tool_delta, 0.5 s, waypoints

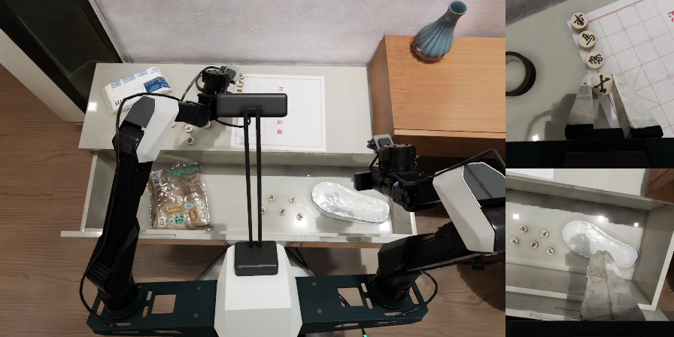R 307 859 273, -6 88 47, 99 0 12, 0. L -67 902 551, 29 70 65, 91 1 -41, 24. Camera 1230, -1 95 32, 100 1 0

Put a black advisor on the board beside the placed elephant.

R500500500500500500500 L497505512499501500492
